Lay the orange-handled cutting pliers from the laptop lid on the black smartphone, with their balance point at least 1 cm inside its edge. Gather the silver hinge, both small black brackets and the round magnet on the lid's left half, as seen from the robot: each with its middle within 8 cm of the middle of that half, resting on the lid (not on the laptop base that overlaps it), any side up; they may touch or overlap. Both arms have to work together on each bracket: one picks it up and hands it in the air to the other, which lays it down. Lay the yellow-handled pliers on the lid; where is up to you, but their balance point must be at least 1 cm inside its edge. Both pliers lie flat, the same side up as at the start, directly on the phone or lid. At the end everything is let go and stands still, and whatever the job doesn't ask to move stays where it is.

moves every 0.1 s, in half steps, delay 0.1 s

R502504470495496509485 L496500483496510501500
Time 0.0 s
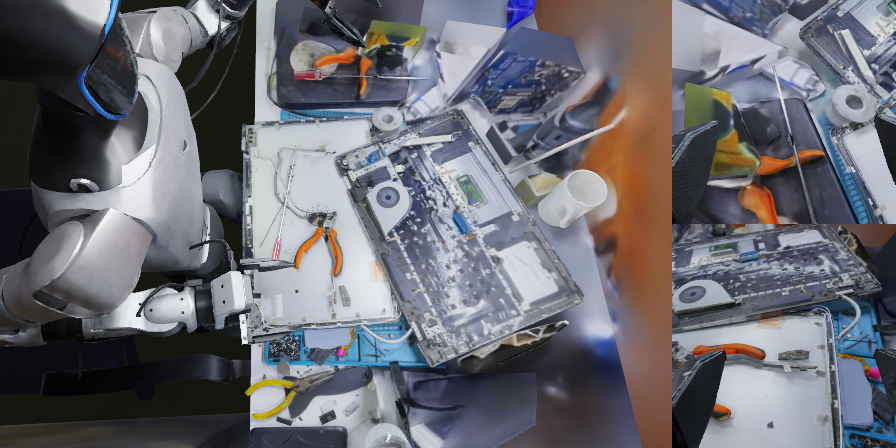C571 R487654277595527518518502402083e400624264 L513638382575562476470499404082e449634382

R503508441490490516485 L494500464491520502500
R503508422488488520491 L493500454488526502500
R507512417488490526487 L491500445485532504500
R506518415487492531488 L489500436483538504500e495488509
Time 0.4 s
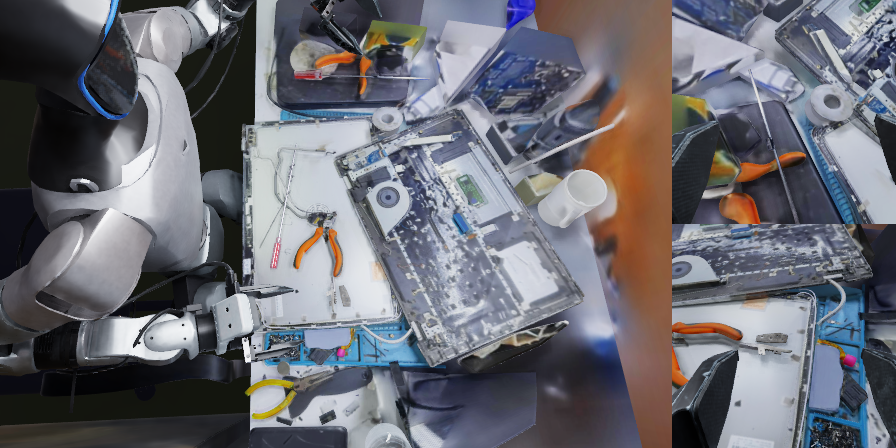C571 R487656268590537523525499403066e402622256 L513638377571562465461494408082e449634382

R505522424486492537487 L487500428480542504495e495488509
R502522433488494539492 L488498425481544502495
R500526440489494540488 L488500425480544504495
R500528440489496540492e549466437 L487500428481542502500
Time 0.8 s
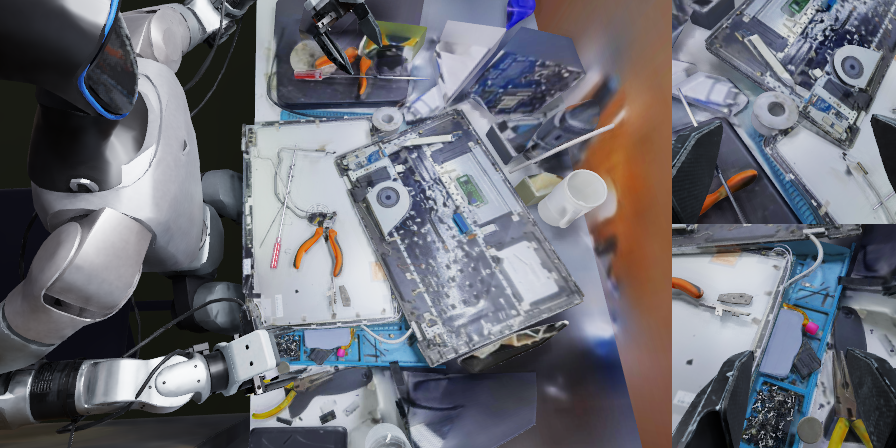C571 R487660258578557526532498405049e408619244 L511639365558558443440483422078e449633383

R500532438489496540488e556466442 L487502428481542502500
R500534438489496540492 L488504425480542504500e511492501
R502520452492502525495 L488504425480544504500e515488503
R503506469495504512500 L486504426478544505500
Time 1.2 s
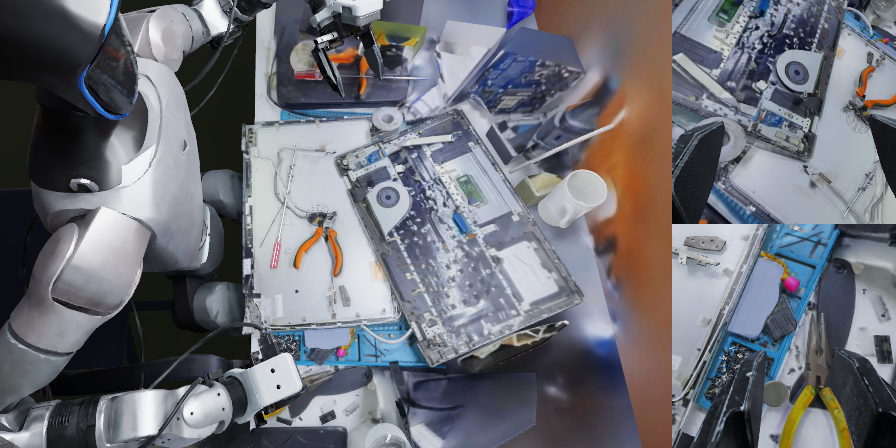C571 R486666250560576526538501407036e416614235 L509640353540552425424473441076e452633382

R504496483 L489506426478542502494
R509494485 L486508426478542502494
R510492484496504495500 L486510426480542504495
R509492485496502495500 L486508429480544504500e537496485
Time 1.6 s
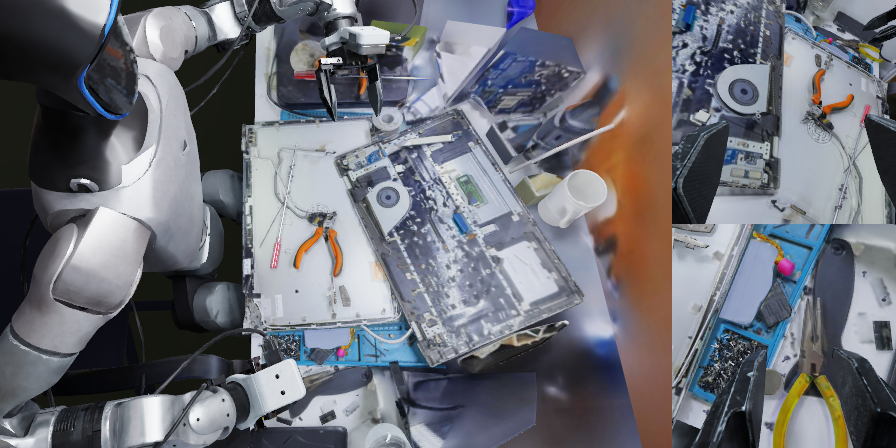C571 R486667249557578525537503407035e418613234 L507642341518542411413465466071e456633380

R508492488 L488514425494528499495e524494491
R506496492 L488518422508512494500
R502498496 L487516415517502489500
L487516415520500489500
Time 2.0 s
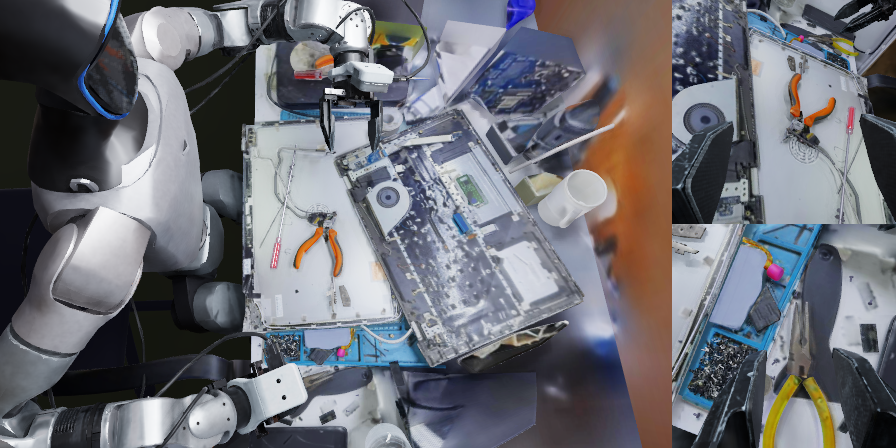C571 R487666247559578524536501407035e418613234 L505645328506542409409466479066e461634378

L488518416522498489500
L491520420525498487500
L494514445518498490500
L494518448518498490493
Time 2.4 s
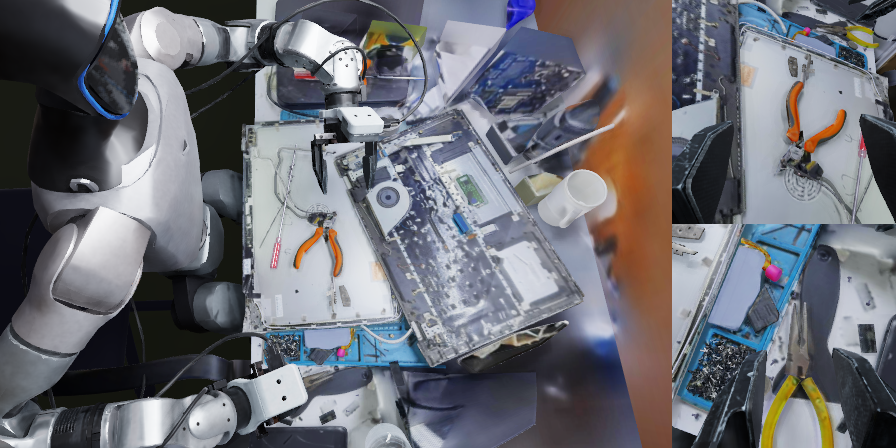C571 R487666247559577523536501407035e418613234 L503649314509552415407473474066e464637372

L496522439520496489493
L493524423523496487500
L495518447518496490500
L495520450518496490500
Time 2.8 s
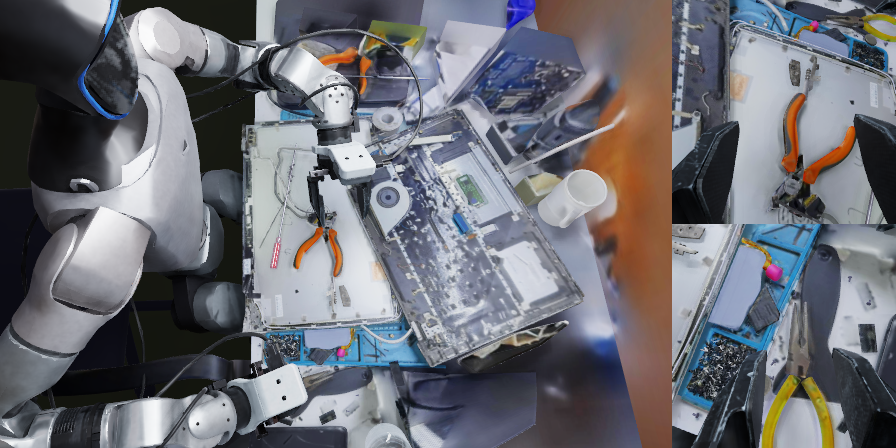C571 R487666247559577524536501407035e418613234 L502653303513560421407481470060e468640364

L497524443521496488500
L494526430521498488500
L498522450518498490500
L500520462516498492493
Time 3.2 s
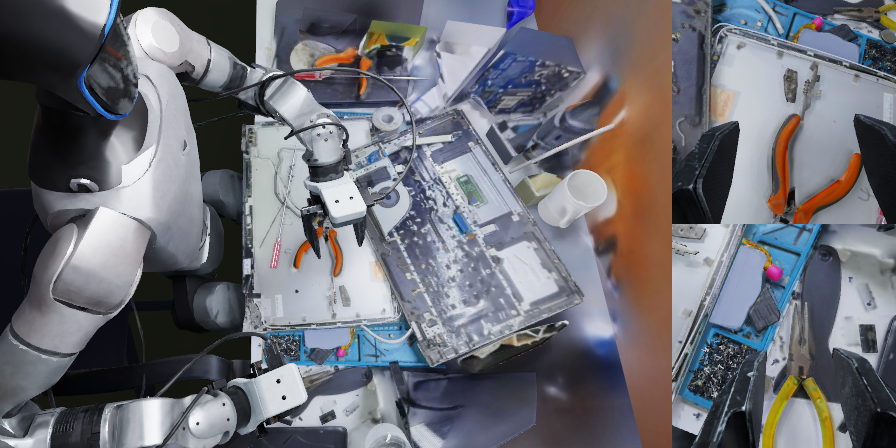C571 R487666247559577524536501407035e418613234 L500657292517568429406489467060e471642354

L502518465514496491493
L498514460512498493500
L499512467511498494500
L501508473509500492500
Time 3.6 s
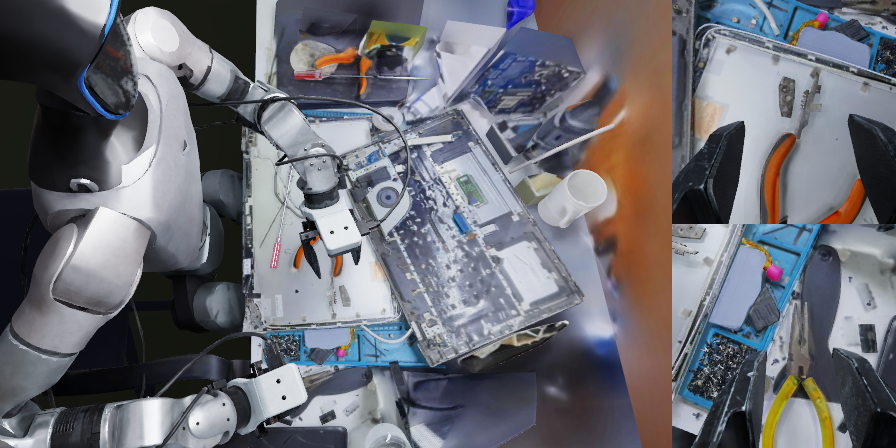C571 R487666247559577524536501407035e418613234 L500660286520573435407494464054e472642347

L502504477508500494500
L501502479505500493500
L501500479503500495500
L501500479503500495500e507492486
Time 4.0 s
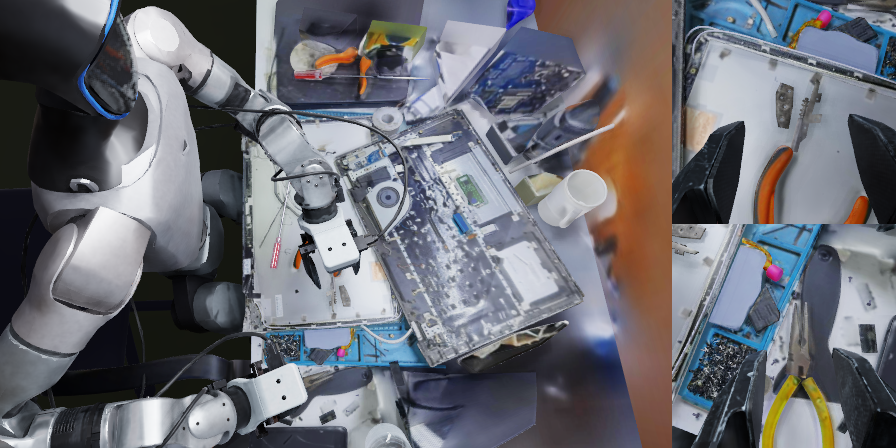C571 R487666247559577524536501407035e418613234 L500662283522575438407498463054e472642343

L499500480503500495500e509492485
L493498482
L496496485
L497492487
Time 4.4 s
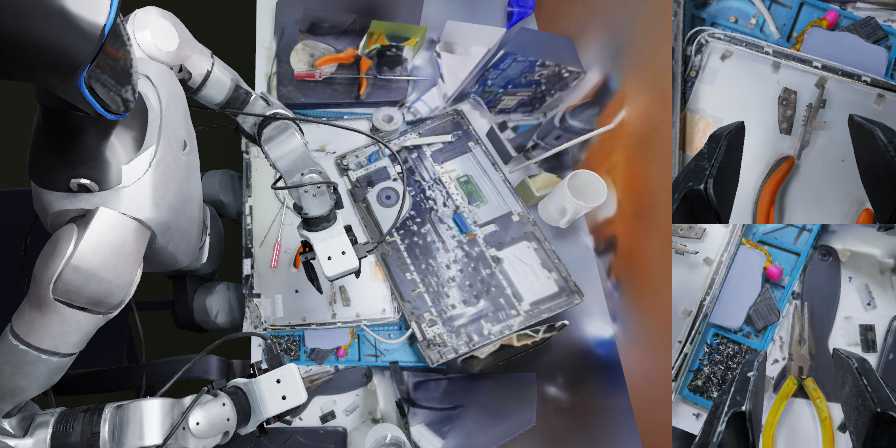C571 R487666247559577524536501407035e418613234 L500664282525577441408500462054e473642341

L495492488
L495490488
L497490490
L498492491
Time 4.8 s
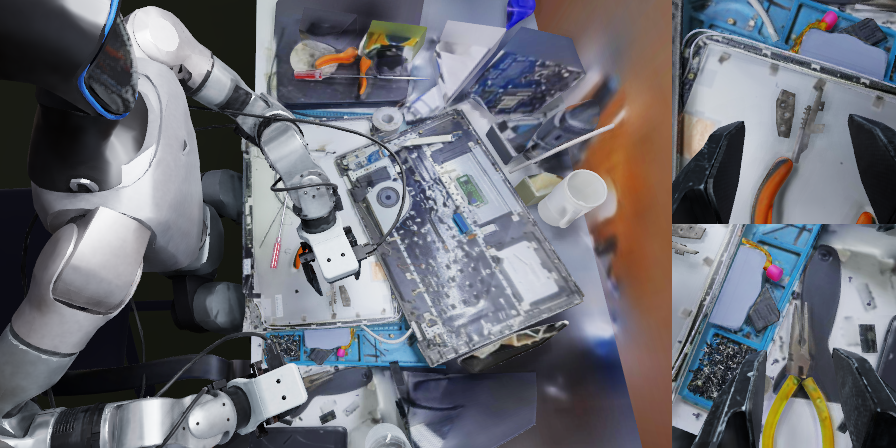C571 R487666247559577524536501407035e418613234 L500664281525577441408501462054e473642341

L498494494
L500496497
hold
hold
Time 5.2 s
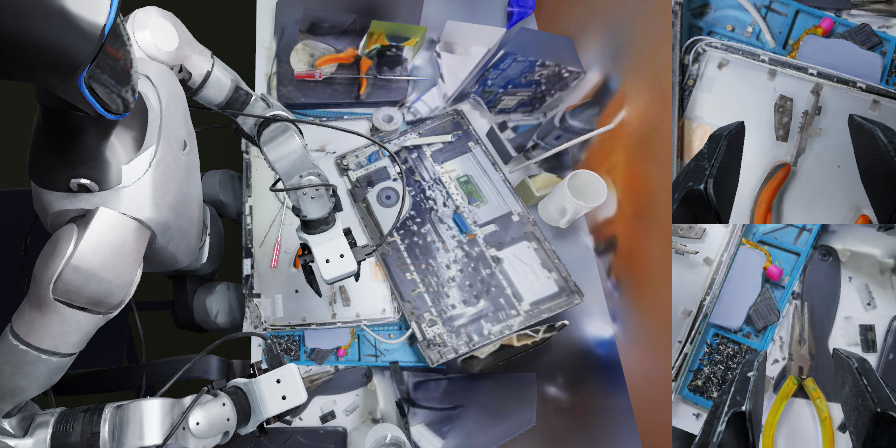C571 R487666247559577524536501407035e418614234 L500663281525576440407501463054e473641341

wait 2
R502518499 L499516496500504500500
R503532500 L499528493500506500500
R502540499 L499538493501506502500
R497532500 L500532497
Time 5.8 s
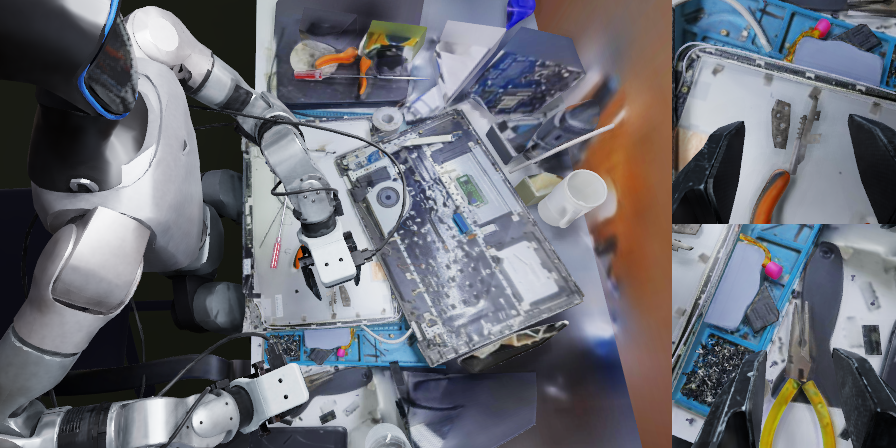C571 R487669247559577524537501407035e419615234 L500665279524575439406502465054e473642342

R496528498 L500528500
R497524500 L504526505
R500522500 L502526506
R500520500 L504524507
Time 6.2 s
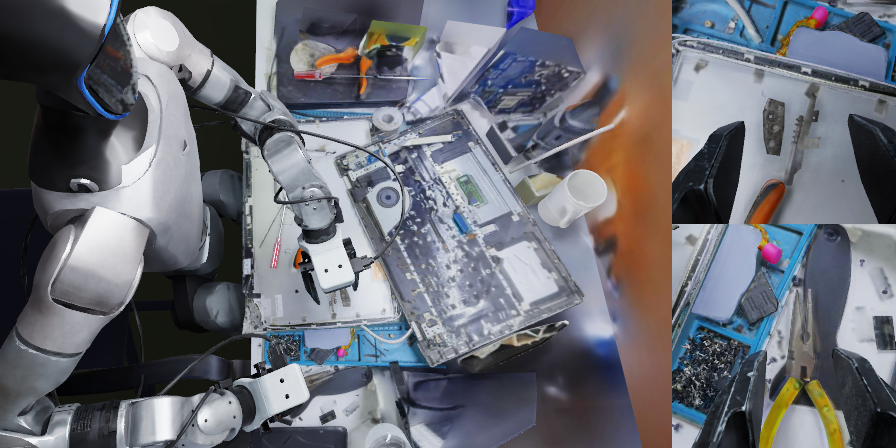C571 R487673247559577523536501407035e419617234 L499669278522576438406501467054e472642342

R500520500 L502524506
R497518500 L505522506
R498516501 L502520506
R498510501501502502465 L502514506503498500460
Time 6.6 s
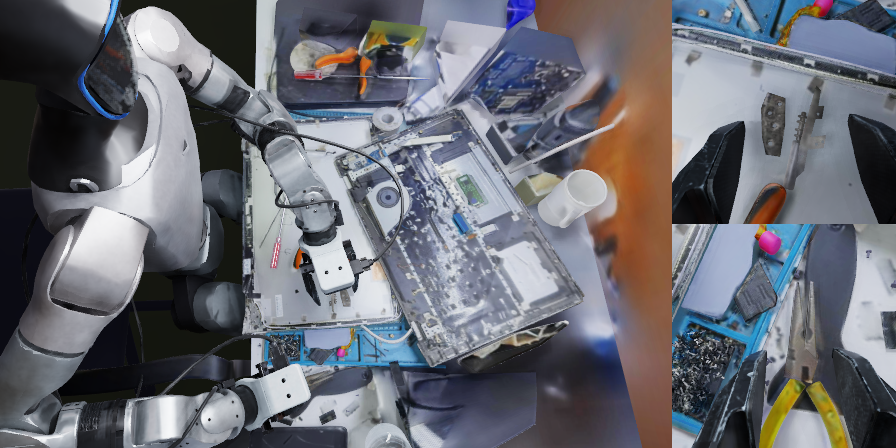C571 R487676247559578523536501407035e420619235 L499672278522576438406501467054e471643343

R498506501501500502465 L502510506503498500460
R498504501501500502479 L502508506503498500460
R500504500501500502481 L502506506501498502475
R500504500500500500481 L502506506501498502475
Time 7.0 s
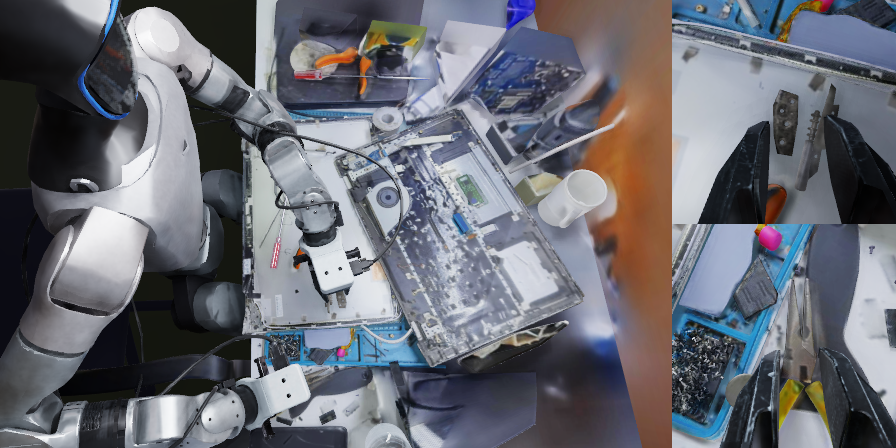C571 R487677247559578524536501407020e420619235 L499672278522576439406501467026e471643343

R498504501500502500481 L502506506503498500475
L502506506
L502506506
L501504504
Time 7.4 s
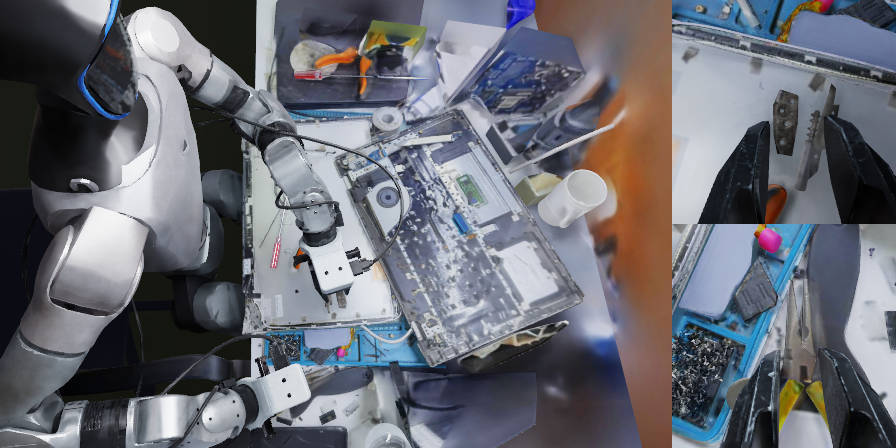C571 R487677247559577524536501407019e420620235 L499672278522576438406501467026e471643343

L501504504
L500504503
L500504503
L500504503
L500504503
L500504503
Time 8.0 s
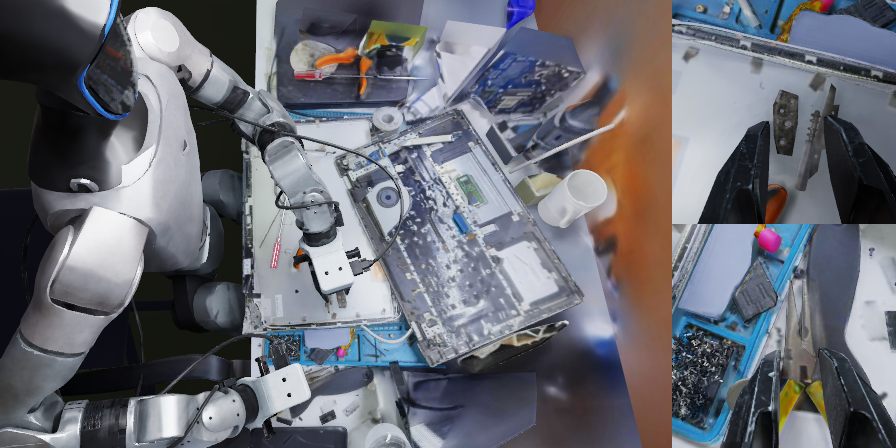C571 R487677247559577523536501407019e420620235 L499672278522576439406501467026e471643343

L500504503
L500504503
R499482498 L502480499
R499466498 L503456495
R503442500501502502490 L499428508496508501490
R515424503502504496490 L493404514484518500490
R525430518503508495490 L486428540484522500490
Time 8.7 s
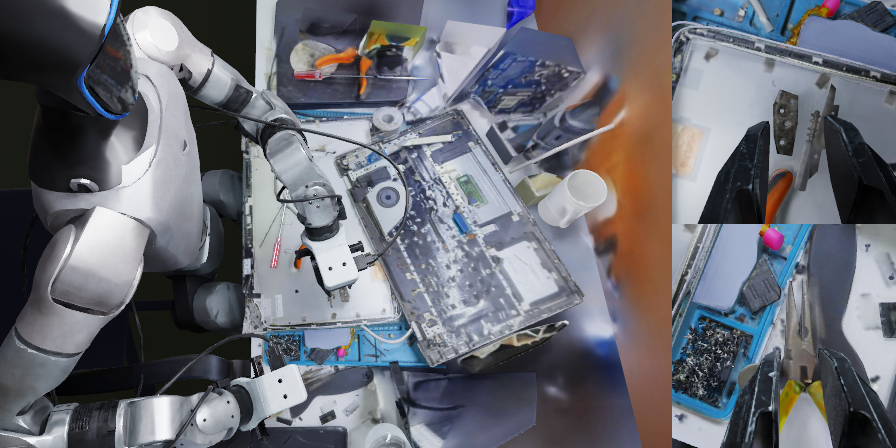C571 R485672247556579523535502406019e419617234 L500667281522578441406501467026e474641344

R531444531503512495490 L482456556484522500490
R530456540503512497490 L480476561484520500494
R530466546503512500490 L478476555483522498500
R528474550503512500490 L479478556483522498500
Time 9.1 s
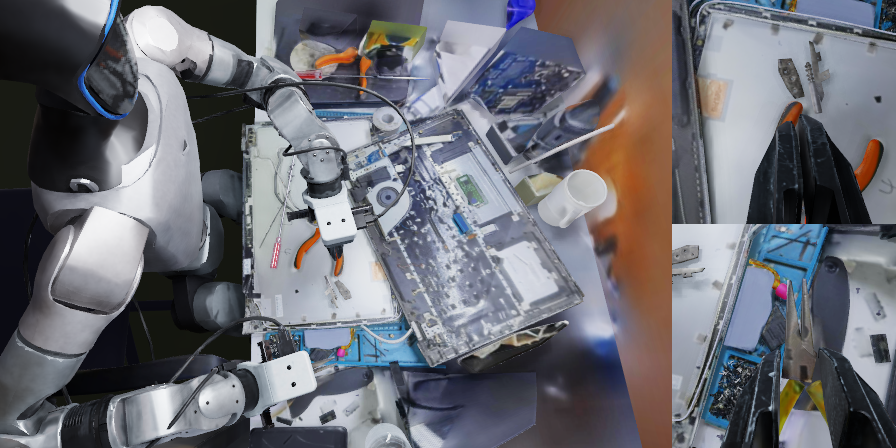C571 R490664252559579520528503404019e421616233 L499662294515575436403498475000e474638356

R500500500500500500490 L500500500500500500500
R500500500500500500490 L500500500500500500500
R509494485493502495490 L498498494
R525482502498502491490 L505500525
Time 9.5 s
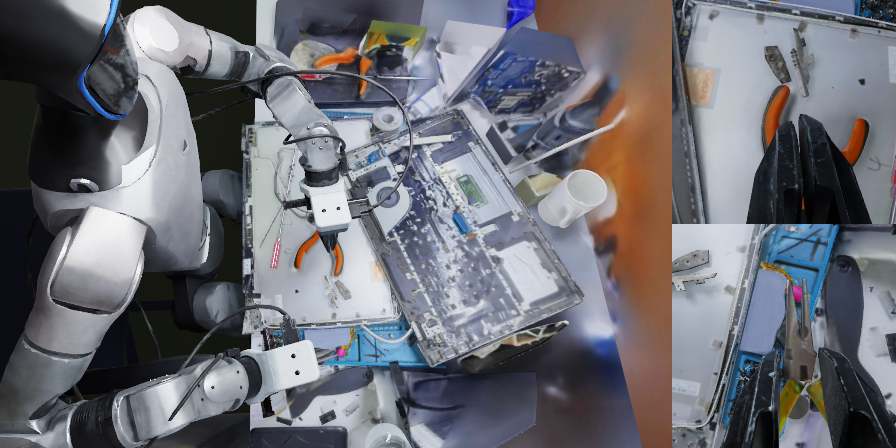C571 R490664254557580518526504403019e424619233 L498663298512575435403496477000e473638361

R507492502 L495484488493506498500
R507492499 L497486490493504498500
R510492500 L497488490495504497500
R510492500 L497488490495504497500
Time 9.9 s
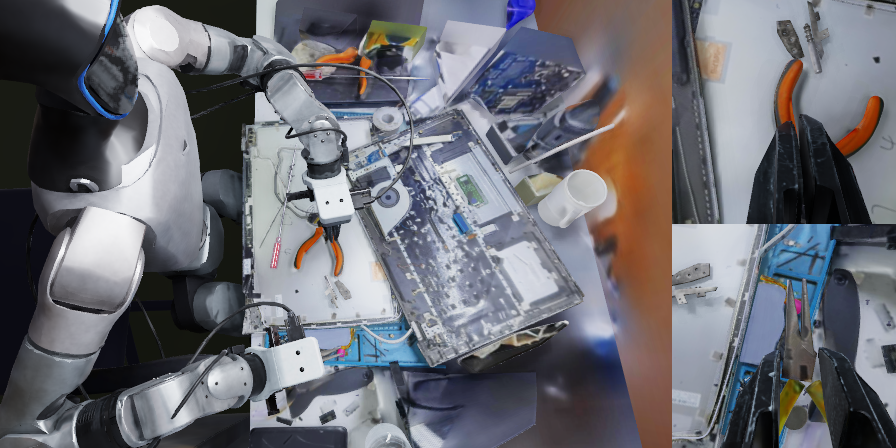C571 R491663255558580518525503403019e425620233 L498664300513576436403497477000e472637363

R510492500 L499490493
R506494498 L501492494
R503496497 L503494497
L502496499
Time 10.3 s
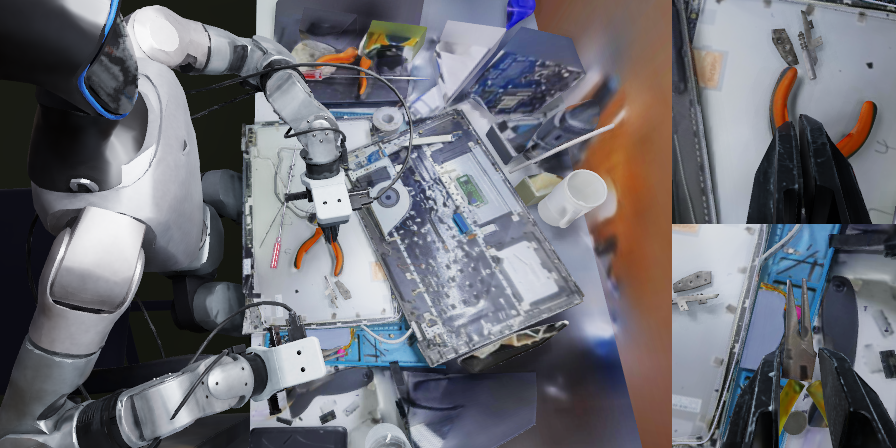C571 R492662255560578518525503403019e425620233 L497663299512575435402497478000e472637364

hold
hold
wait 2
L496508485502492499514
L491514474503486497508
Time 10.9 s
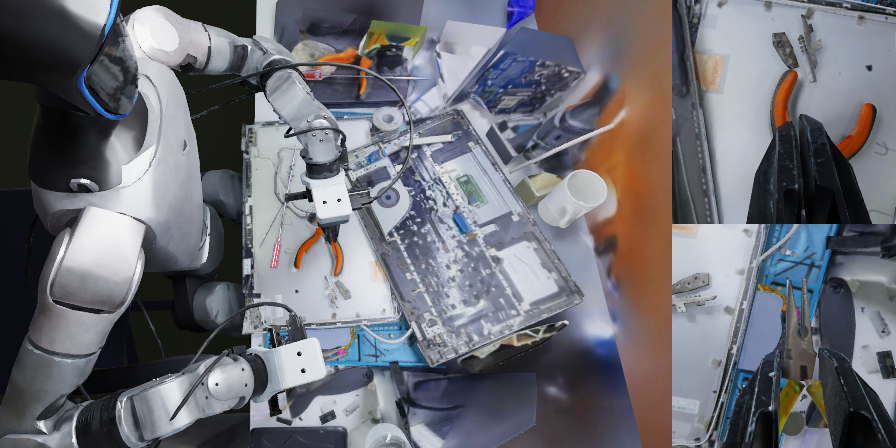C571 R492662255560578518525503403019e425620233 L497662298513574434402498478001e472637363

L487516469504482499505
L495514488506486498500
L496514493506488498506
L496514493506488498506
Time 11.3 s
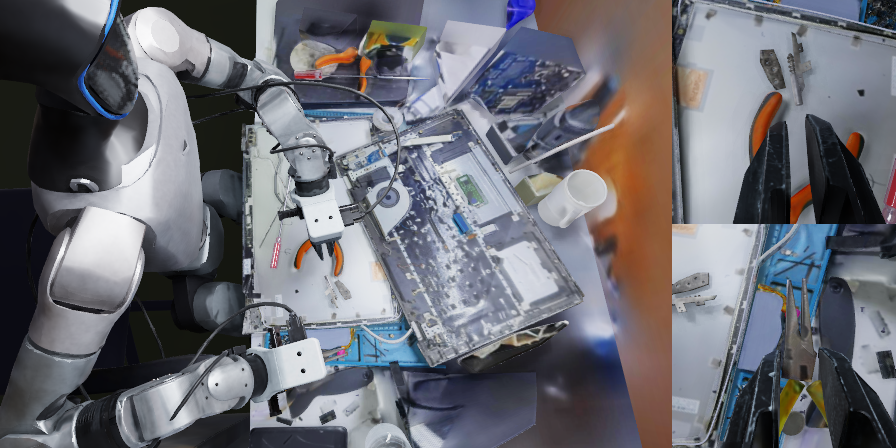C571 R492662255560578517525503403019e425620233 L495664293518575436404498471008e471642356

L493514488504490499500
L494512489504490499500
L495514491504492499500
L493512488503492500500e493508485
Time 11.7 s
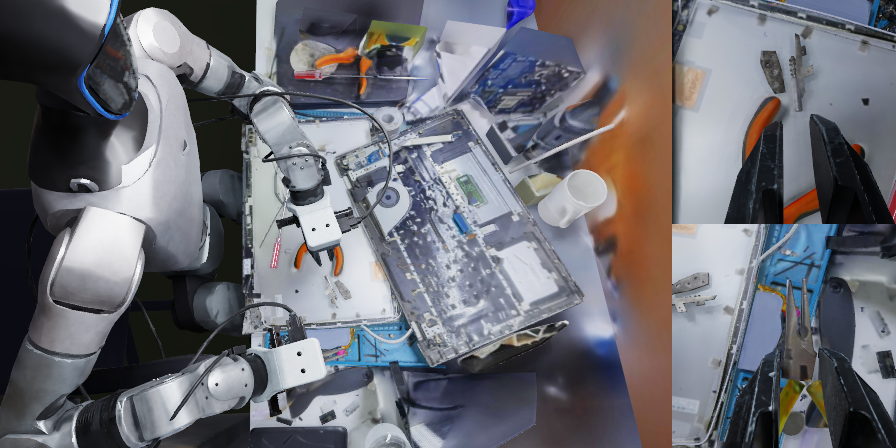C571 R492662255560578517525503403019e425620233 L495665291522575438406499465012e469644352

L492514491504492499500
L485514491
L491508495
L493510501
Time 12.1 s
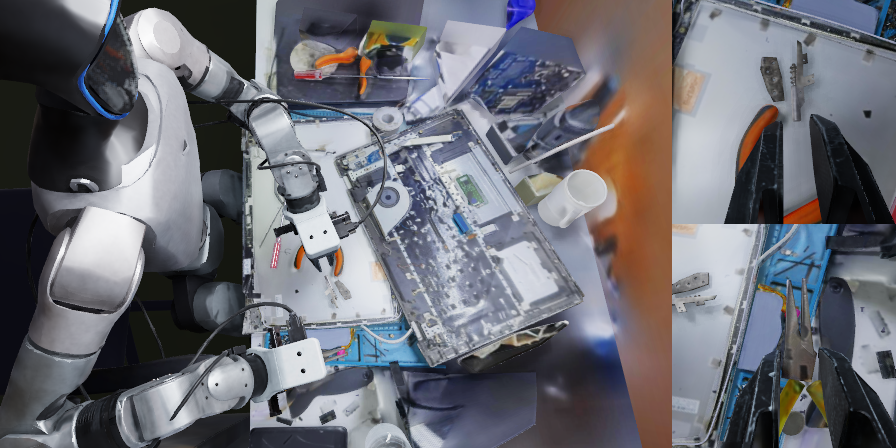C571 R492662255560578517525503403019e425620233 L495666289527576440408502461012e468645349

L492508499
L492508499
L492508499
L494506499
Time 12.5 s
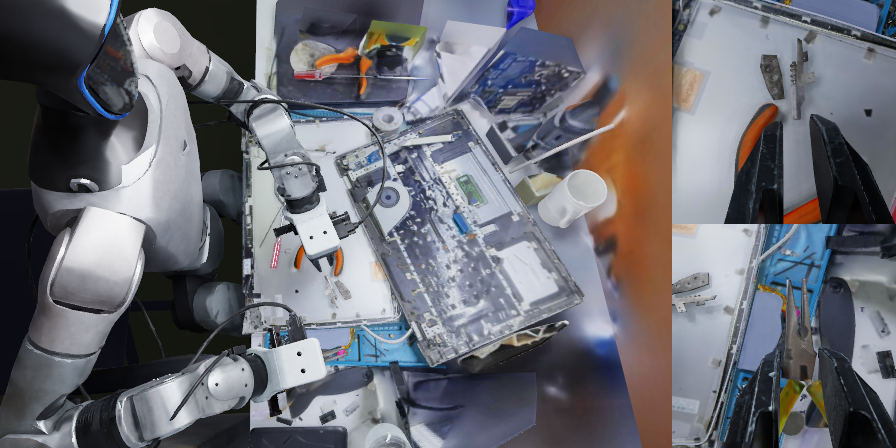C571 R492662255560578517525503403019e425620233 L494666289526576441408501461012e468645349

L496504498
L497502500
hold
hold
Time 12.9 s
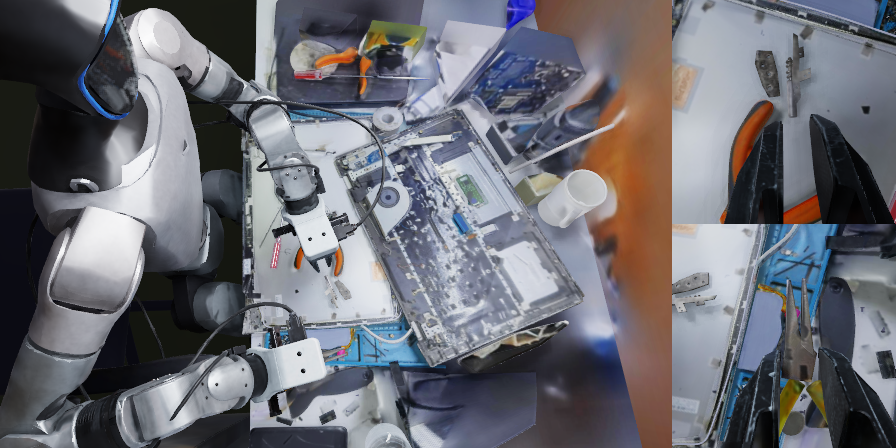C571 R492662255560578517525503403019e425620233 L494667289526577441408501461012e468645349

hold
L503508495
L505516491
L508522488
L509520492
L509514495
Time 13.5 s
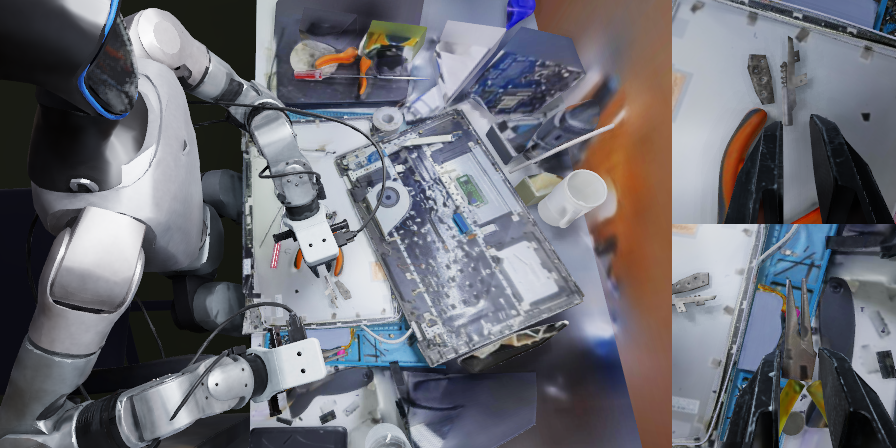C571 R492662255560578517525503403019e425620233 L494669287524576440407500462012e468645349

L507512496
L507514496
L506512495
L506512498e506494511
